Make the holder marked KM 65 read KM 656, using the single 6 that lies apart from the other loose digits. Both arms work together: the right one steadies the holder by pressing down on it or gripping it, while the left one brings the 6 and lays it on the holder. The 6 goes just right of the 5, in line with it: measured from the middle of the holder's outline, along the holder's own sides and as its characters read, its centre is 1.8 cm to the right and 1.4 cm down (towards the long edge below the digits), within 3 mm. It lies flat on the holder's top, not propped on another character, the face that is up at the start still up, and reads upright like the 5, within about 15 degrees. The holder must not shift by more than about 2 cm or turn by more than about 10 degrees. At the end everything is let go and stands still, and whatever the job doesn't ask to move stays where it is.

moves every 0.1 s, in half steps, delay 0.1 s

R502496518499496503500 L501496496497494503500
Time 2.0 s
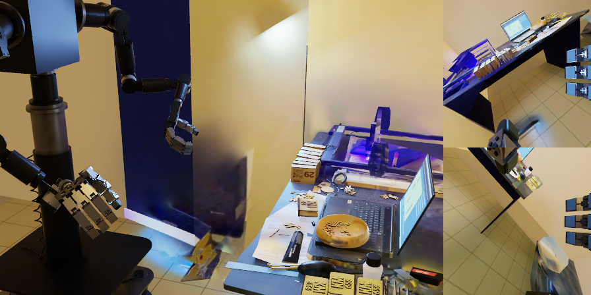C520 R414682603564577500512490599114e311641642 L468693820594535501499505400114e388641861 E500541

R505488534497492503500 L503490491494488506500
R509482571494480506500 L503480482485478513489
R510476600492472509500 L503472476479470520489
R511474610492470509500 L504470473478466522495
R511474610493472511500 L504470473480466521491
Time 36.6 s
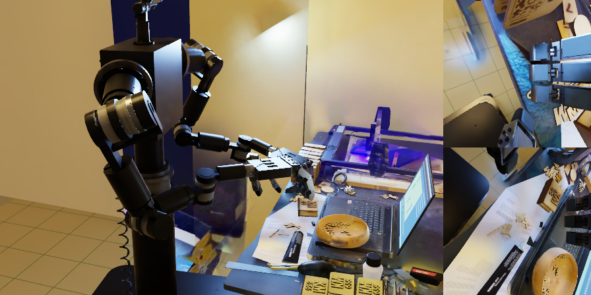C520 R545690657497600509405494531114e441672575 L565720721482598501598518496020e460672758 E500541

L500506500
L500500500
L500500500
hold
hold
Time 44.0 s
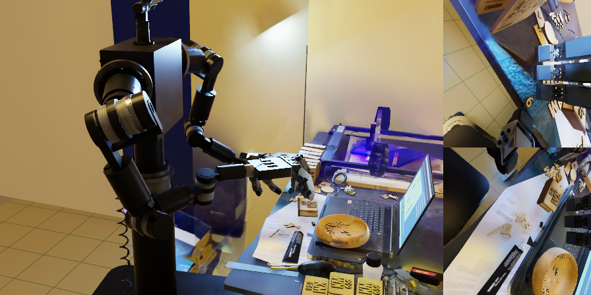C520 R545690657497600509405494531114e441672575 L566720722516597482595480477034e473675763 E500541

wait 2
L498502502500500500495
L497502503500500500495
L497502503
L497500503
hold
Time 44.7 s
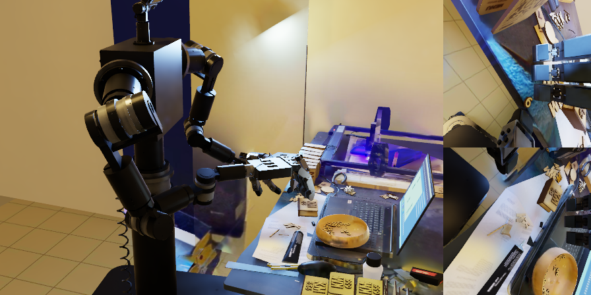C520 R545690657497600509405494531114e441672575 L566721722516597482595480477028e472675763 E500541

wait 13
L502500502
hold
hold
hold
hold
hold
L502500502
L503500503
hold
hold
hold
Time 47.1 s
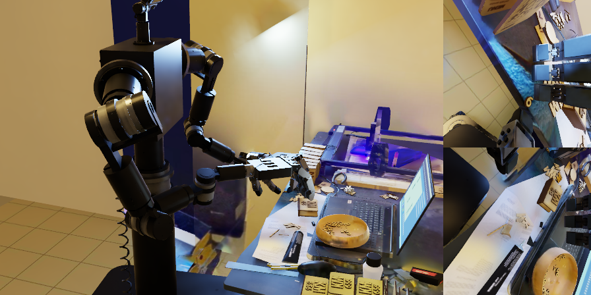C520 R545690657497600509405494531114e441672575 L566720723516597481595480476028e473675764 E500541

hold
L502500500
L504500499
L506500499
L504502499
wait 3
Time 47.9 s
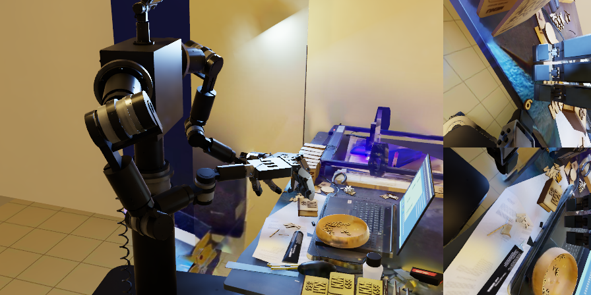C520 R545690657497600509405494531114e441672575 L566721723516597482595480477028e473675764 E500541

hold
L498500500
L496500501
L496500501
L496502501
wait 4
L498500498500500500496
hold
L498502500
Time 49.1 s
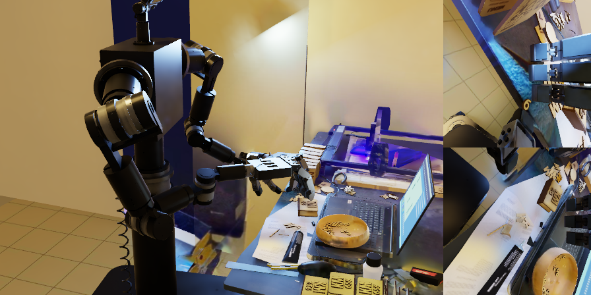C520 R545690657497600509405494531114e441672575 L566721723516597482595480477022e473675764 E500541

hold
hold
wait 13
L500500500500508500500
L500500500500516500500
L502500502500518500500
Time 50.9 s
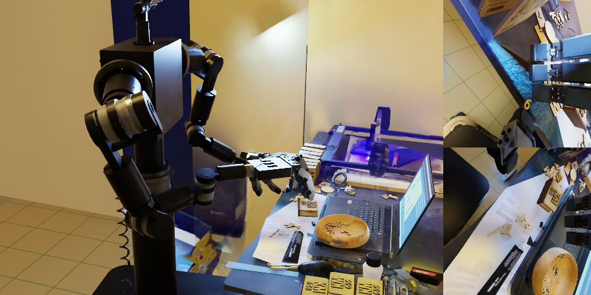C520 R545690657497600509405494531114e441672575 L566721723516597481594480473022e474675765 E500541

L500500502500520500500
L500500502500512500500
hold
hold
hold
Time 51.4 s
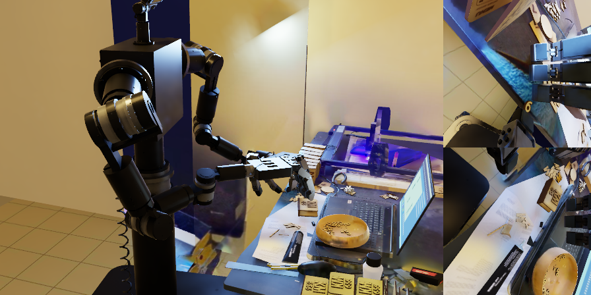C520 R545690656497600509405494531114e441672575 L566721724514597480591480464022e481675770 E500541

L500500498
L499500496
L499500496
L497502495
L497502497
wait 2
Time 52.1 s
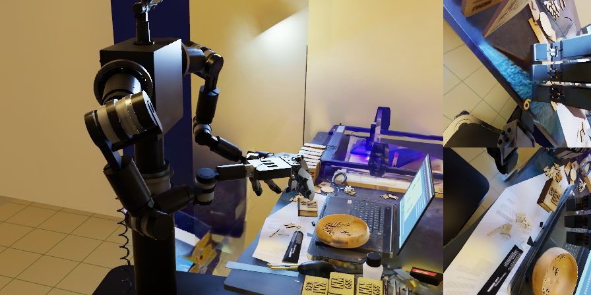C520 R545690656497600509405494531114e441672575 L565721723513597480591480463022e480675770 E500541

hold
hold
hold
L500500502
L500502502
hold
hold
hold
hold
hold
L500500502
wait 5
L502500502
L503500503
hold
hold
hold
hold
L500500500500500500494
L500500500500500500494
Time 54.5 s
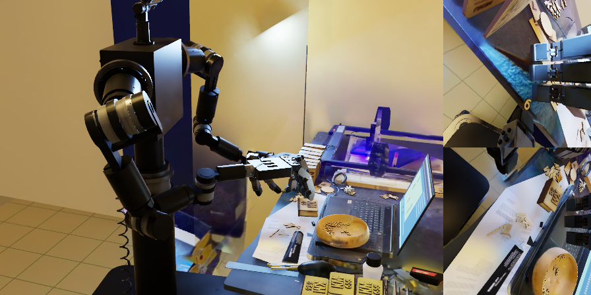C520 R545690656497600509405494531114e441672575 L565721723513597479591480463019e481675770 E500541

hold
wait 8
L500500500
L502498500
L504496499
L503496497
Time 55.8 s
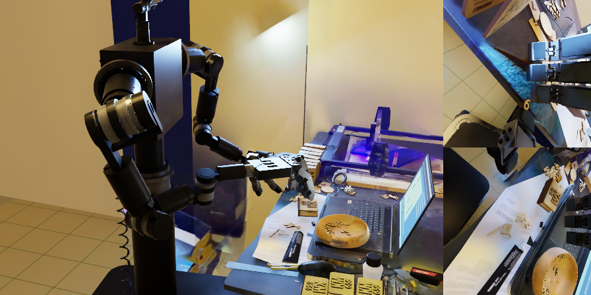C520 R545690656497600509405494531114e441672575 L565720723513597479591480463015e481675770 E500541

L502496500
L502496500
hold
hold
hold
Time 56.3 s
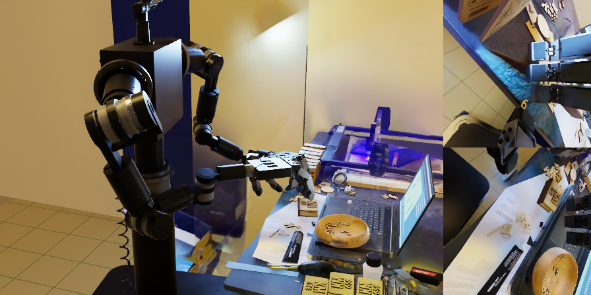C520 R545690656497600509405494531114e441672575 L566719723513597480591480463015e481675770 E500541

hold
L500500500502500500507
L500500500500500500507
hold
hold
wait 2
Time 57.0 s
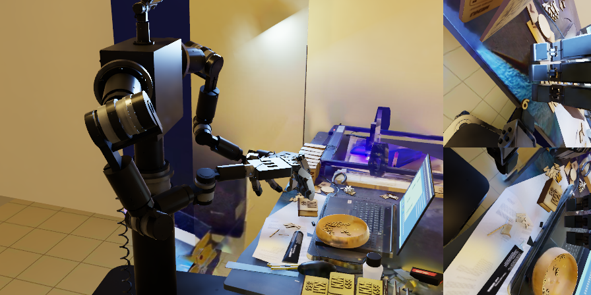C520 R545690656497600509405494531114e441672575 L566720723513597480591480463021e481675770 E500541

hold
L498502502
L498504502
L498502502
L500504502
L500506502
L498506502
hold
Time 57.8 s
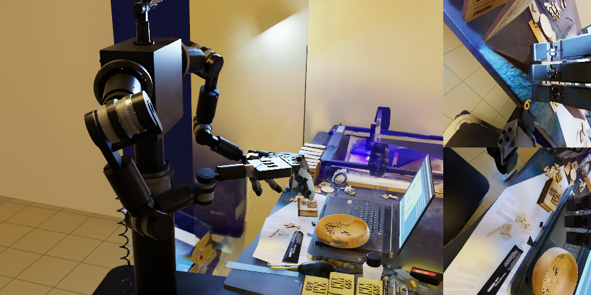C520 R545690656497600509405494531114e441672575 L566720723513597480591481463021e481675770 E500541

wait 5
L500502500
hold
hold
hold
L500504500
L500506500
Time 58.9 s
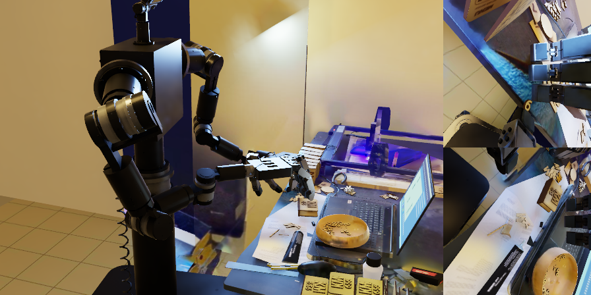C520 R545690656497600509405494531114e441672575 L566721723513597480591480464021e481675770 E500541

hold
hold
hold
hold
hold
hold
L500500500
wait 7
L500502500500500500496
hold
hold
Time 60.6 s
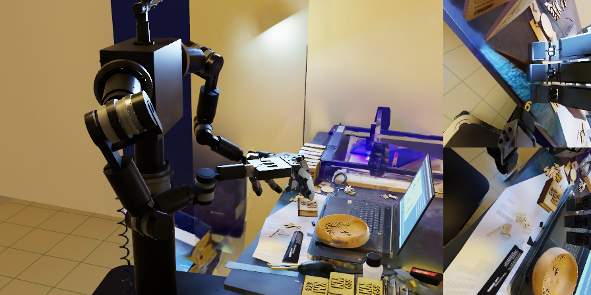C520 R545690656497600509405494531114e441672575 L566721723513597479591480463016e482675770 E500541

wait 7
L500498500
L500496500
L500494500
L500494500
L502494500
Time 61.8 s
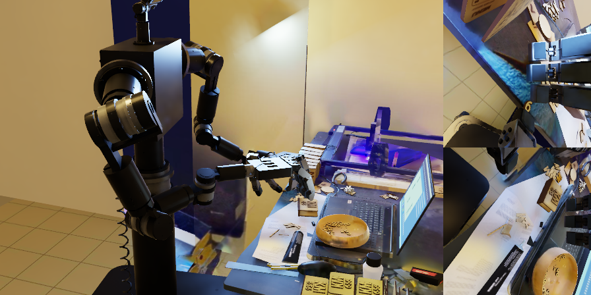C520 R545690656497600509405494531114e441672575 L566720723513597480591480463016e481675770 E500541

L502494500
hold
hold
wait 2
R501506504 L502488498502498502500
R501510506 L505476495
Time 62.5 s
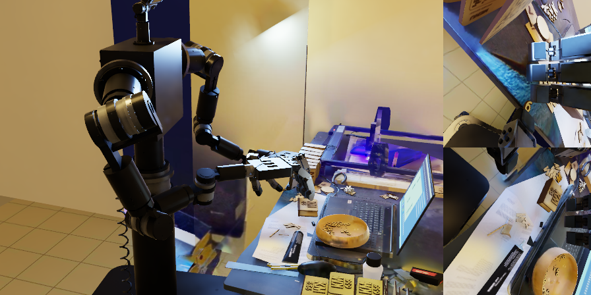C520 R545691657496599509405494531114e442672575 L567719723513597480591480463016e481675770 E500541

R504518509498502498500 L515466476509496502500
R506526511 L524456460513494503500
R509528512 L529466445513494503500
R507528513498502498500 L531480436513494505500
R507530513 L530486432513494505500
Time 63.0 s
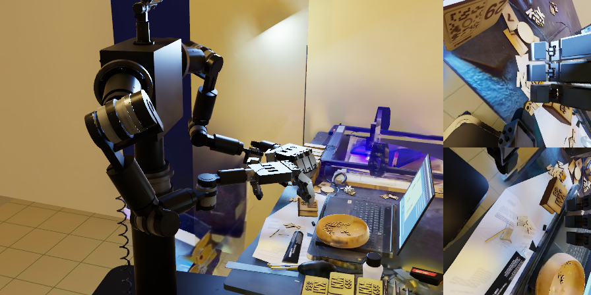C520 R547698660497600508406494532114e446672575 L572710712510599491593488466016e476675763 E500541

R507528513 L530486430511494504500
R509526512498502498500 L527490427511494502500
R509528512 L525492425511494502500
R507528515 L516498423507496503500
R507528515498502500500 L512502424507498503500
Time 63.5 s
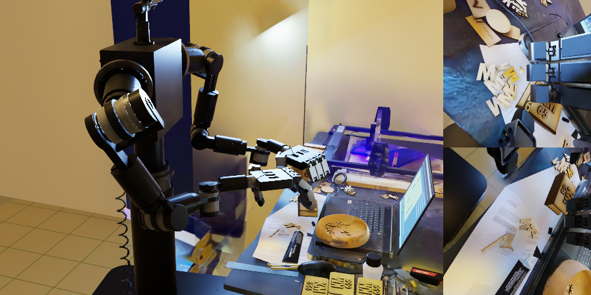C520 R548705663497600508406495534114e451671576 L578708695507600500595493470016e478674752 E500541

R507526513 L509502428507498503500
R507522513498502498500 L508502433504496501500e504488444
R504516509 L504502452e500490455
R501510506 L502500471502500502500
R500504502 L501500487
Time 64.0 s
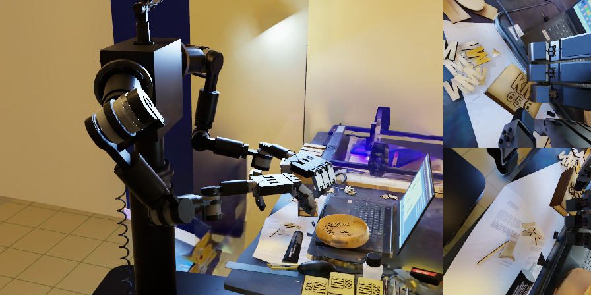C520 R550710666497600506407495535114e454669579 L580708679506600504596496471016e479672741 E500541

L503500497
L502500500
L500500500
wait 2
R502500500 L500502498
R504502499 L497504495
R507502496 L494508493
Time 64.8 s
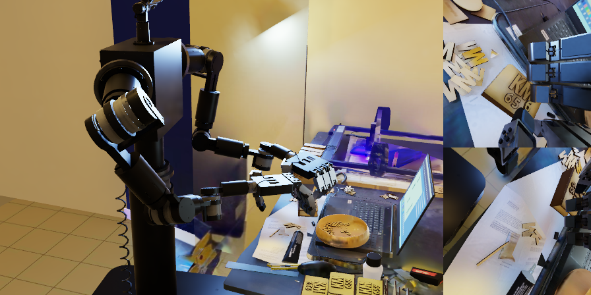C520 R550711666497600506407495535114e454669580 L580708678505600505596496471016e479671740 E500541

R509504496 L494510491
R505502497 L496508493
R503502497 L497506495
L499502496
hold
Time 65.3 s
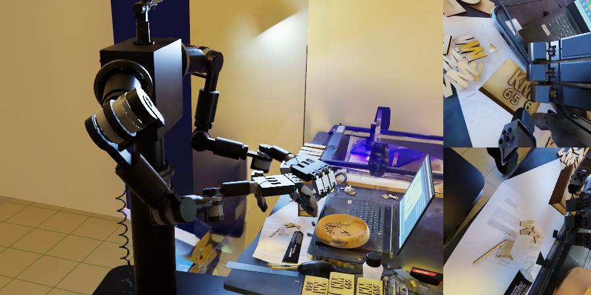C520 R551711665498600506407496536114e455669579 L579710676505600505596496471016e478671739 E500541

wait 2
R500502500
R500506500
R500510500
R500510500
R500506500
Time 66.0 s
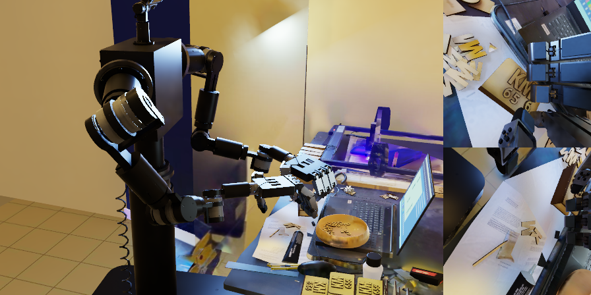C520 R551712665497600507407495535114e456669579 L579710676505600505596496471016e478671739 E500541

R502502500
hold
hold
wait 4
R498502500 L500504500
L500506500
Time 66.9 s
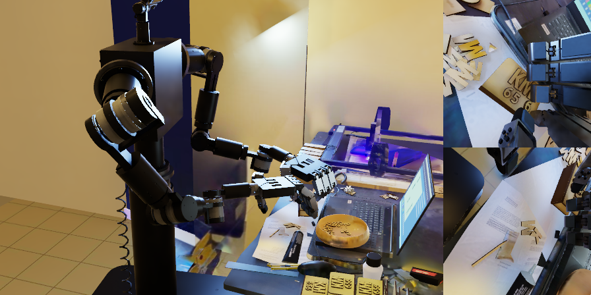C520 R552713665498600506407496535114e456669579 L579710676505600505596496471016e478671739 E500541

L502504500
L502504500
L502504500
L500504500
L500504500
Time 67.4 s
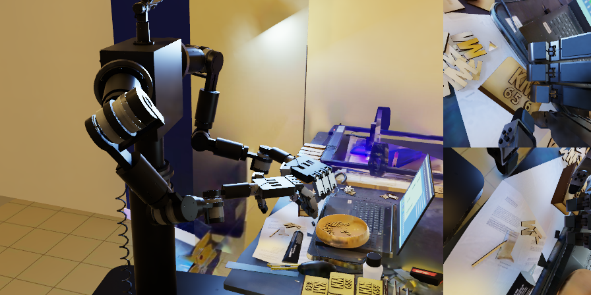C520 R551713665498600507407496535114e456669579 L579711676505600505596496471016e479671739 E500541

L500506500
L502506500
L502504500
L500504500
L500506500
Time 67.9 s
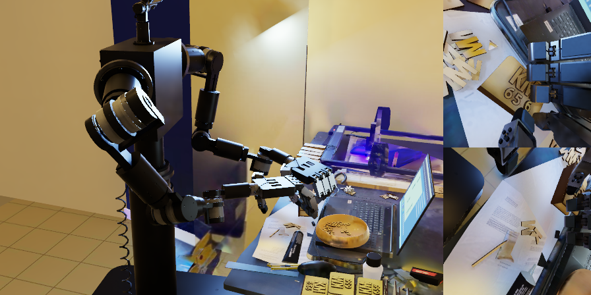C520 R551713665498600507407496535114e456669579 L579713676505600505596496471016e479671738 E500541

L500506502
L500504500
L500504500
hold
L500500500
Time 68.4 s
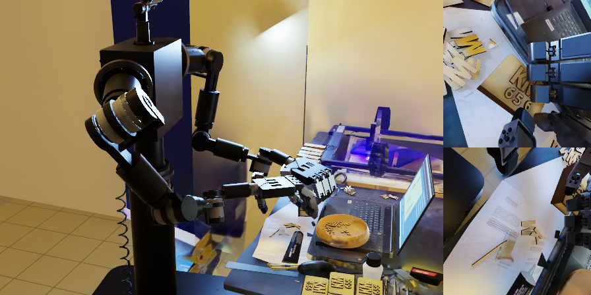C520 R551713665498600507407496535114e456669579 L579713676505600504596496471016e479671738 E500541

R502502500
hold
hold
hold
L500500500500500500511
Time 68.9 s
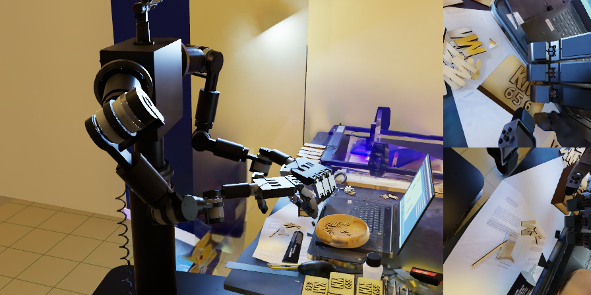C520 R552713665498600507407496536114e456669579 L579713676505600504596496471016e479671738 E500541

L500500500500500500511
hold
hold
hold
hold
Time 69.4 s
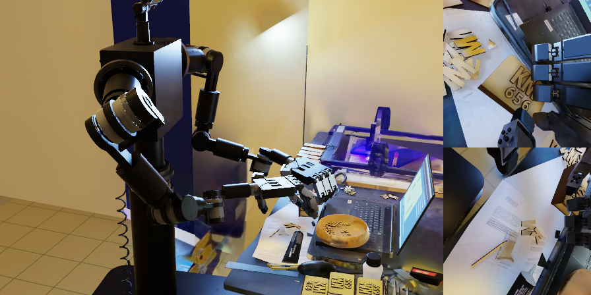C520 R552713665498600507407496536114e456669579 L579713676505600504596496471025e479671738 E500541

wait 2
L500494500
L500486500
L500472500
L500464500
L502478502
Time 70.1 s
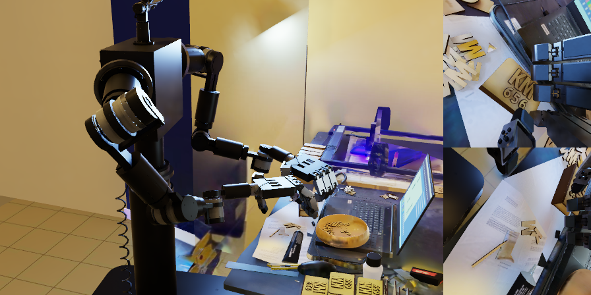C520 R552713665498600507407496536114e456669579 L579709676505600504596496471025e479671739 E500541

L500494500
L500500500
hold
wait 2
R500490500 L500490500
R500480500 L500478500
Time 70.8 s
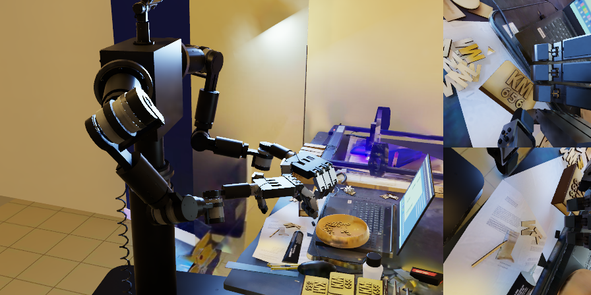C520 R552712665498600506407496535114e455669579 L579707676505600505596496471025e478671739 E500541

R489462494 L496466517500500500505
R477450489 L491456535500500500505
R466452483 L488462550502500498508
R458458478 L486470558502500498509
R454460477 L485474563500500500508
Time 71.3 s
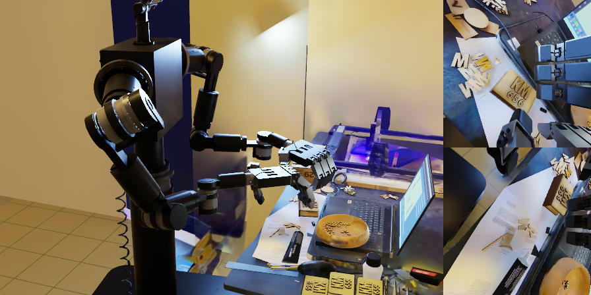C520 R547701663499600506406497535114e448671578 L577697683506600504596496471036e477672744 E500541

R454460477 L485474563500500500508
R456464479 L484476559502500500509
R461468480 L485478554502500500509
R472478486 L492484537
R482488492 L495492522
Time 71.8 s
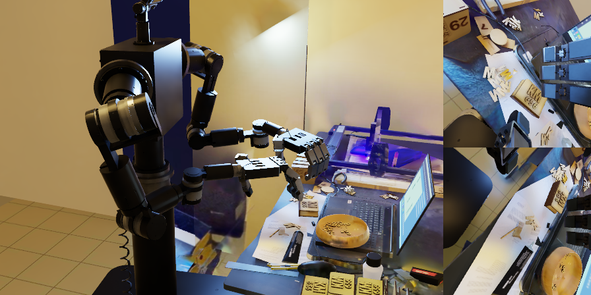C520 R536691657498600506406496535114e435672576 L574691698505600505596496472051e474674753 E500541

R491494496 L498498511
L499500504
hold
hold
hold
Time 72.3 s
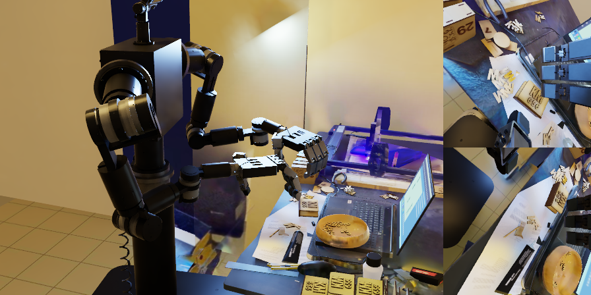C520 R534690656498600506407496535114e432672575 L573690700505600505596496472051e474674755 E500541

hold
hold
hold
hold
hold
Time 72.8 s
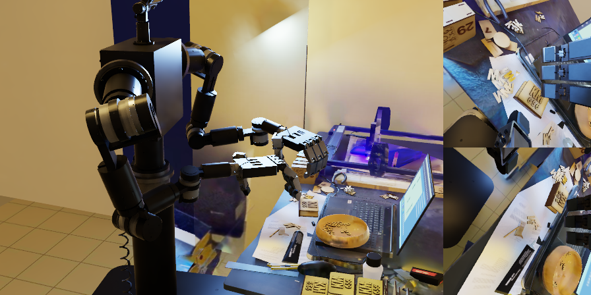C520 R534690656498600506407496535114e432672575 L573690700505600505596496472051e474674755 E500541

hold
hold
hold
hold
hold
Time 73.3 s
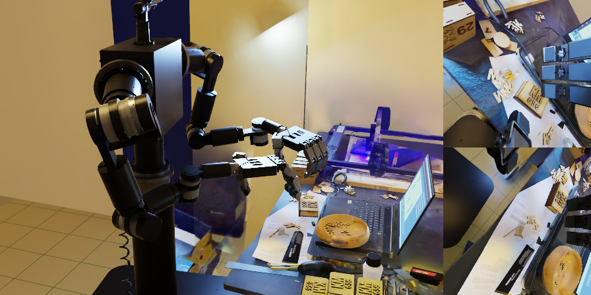C520 R534690656498600506407496535114e432672575 L573690700505600505596496472051e474674755 E500541

done
